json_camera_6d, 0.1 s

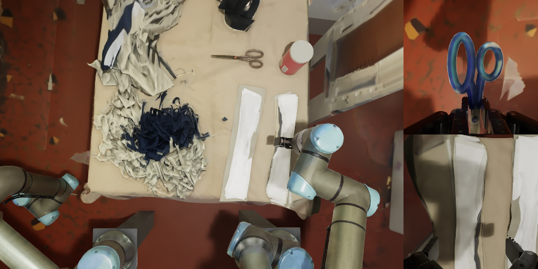R 309 39 1146, -2 9 100, -99 -14 -1, 88. L -747 289 1698, -2 10 100, 15 -98 10, 20. Camera 2080, 2 -10 -100
{"right": {"position": [0.309, 0.039, 1.146], "rotation": [-0.134, 0.986, -0.097, -0.991, -0.135, -0.007], "gripper": 0.088}, "left": {"position": [-0.747, 0.289, 1.698], "rotation": [-0.989, -0.148, -0.002, 0.147, -0.984, 0.099], "gripper": 0.020}}

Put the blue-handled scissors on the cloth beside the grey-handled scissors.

{"right": {"position": [0.308, 0.039, 1.146], "rotation": [-0.132, 0.987, -0.096, -0.991, -0.133, -0.007], "gripper": 0.088}, "left": {"position": [-0.747, 0.283, 1.631], "rotation": [-0.989, -0.148, -0.003, 0.147, -0.984, 0.100], "gripper": 0.000}}
